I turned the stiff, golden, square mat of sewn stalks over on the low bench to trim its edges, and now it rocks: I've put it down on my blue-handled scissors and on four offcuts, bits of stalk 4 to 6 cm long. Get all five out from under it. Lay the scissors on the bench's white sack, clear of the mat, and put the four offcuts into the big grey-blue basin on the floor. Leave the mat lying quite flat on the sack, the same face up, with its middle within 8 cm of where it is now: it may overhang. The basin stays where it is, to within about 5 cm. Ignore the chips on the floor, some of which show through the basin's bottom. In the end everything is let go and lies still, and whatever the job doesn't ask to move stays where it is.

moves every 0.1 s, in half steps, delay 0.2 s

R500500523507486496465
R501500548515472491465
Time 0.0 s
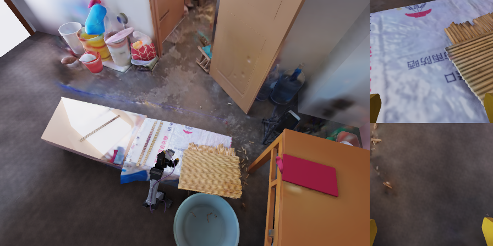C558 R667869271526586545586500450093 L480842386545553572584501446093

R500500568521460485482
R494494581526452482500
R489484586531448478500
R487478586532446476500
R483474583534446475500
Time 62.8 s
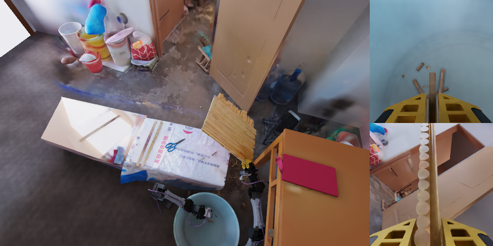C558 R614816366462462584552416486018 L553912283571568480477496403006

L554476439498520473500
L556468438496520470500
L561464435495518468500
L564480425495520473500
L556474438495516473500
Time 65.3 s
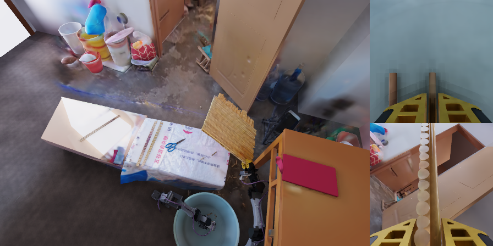C558 R614816366462462584552416486018 L558944265554579471456497410006

L528468488497500483513
L524472493498500485500
L520478497498498489500
L510486501500498493500
L505492504
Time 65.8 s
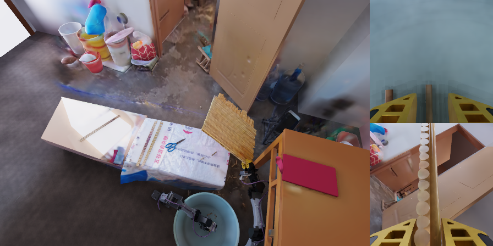C558 R614816366462462584552416486018 L561940262559574468454498411024

L502496503
hold
hold
hold
hold
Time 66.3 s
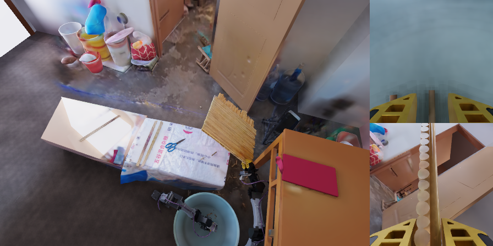C558 R614816366462462584552416486018 L562940263560573469454500411024

hold
L496460509501498502500
L496424517502496503500
L485386540503492505521
L476360560503486505521
L460364583505482509511
L452384605506476513500
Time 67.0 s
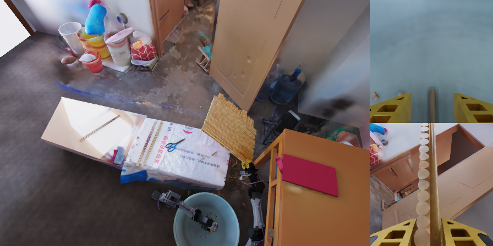C558 R614816366462462584552416486018 L562926264561573470455500411044

L443406614507474515500
L438414613506474513500
L439412610502472508500
L442406608499470503500
L443402610499468498500
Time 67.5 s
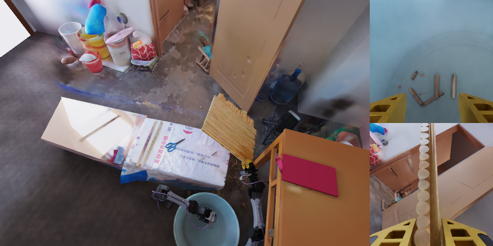C558 R614816366462462584552416486018 L556903282565573479468502405045

L443404610498468497500
L440408612497468495500
L437412611497466495500
L438416613497464495500
L440418612496464493500
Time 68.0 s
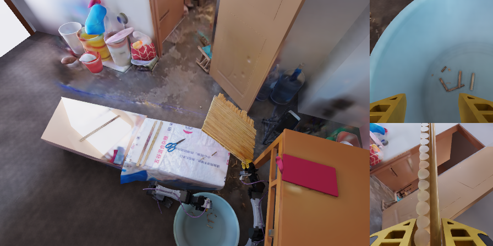C558 R614816366462462584552416486018 L548881303574567492486503401045

L444424619495460496500
L446430622497460499500
L457446611497464502500
L464464597495468508500
L470478584495472510500
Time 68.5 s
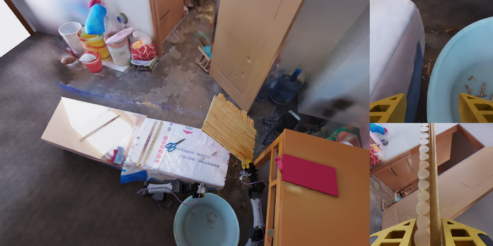C558 R614816366462462584552416486018 L541863327579560511512502401045

L481494556495482510500
L490506556492484514500
L492512564492482517500
L495504580491478515500
L494506555491486512500
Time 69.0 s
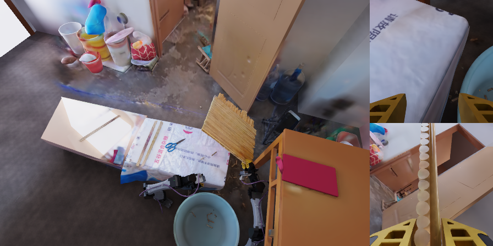C558 R614816366462462584552416486018 L539856343575561525529503404045

L493512554489488513500
L493516558489488516500
L495516576487484517500
L496520554488490515500
L494526551485492514500
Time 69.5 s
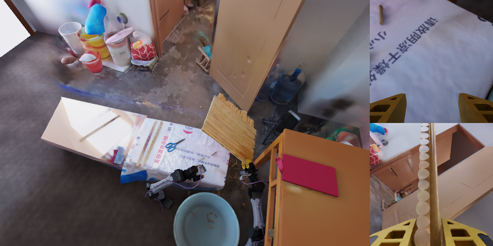C558 R614816366462462584552416486018 L539853359568564535544503410045

L491528555485492514500
L493524565484488512500
L496528554486490511500
L496528540486494511500
L495524531488496507500
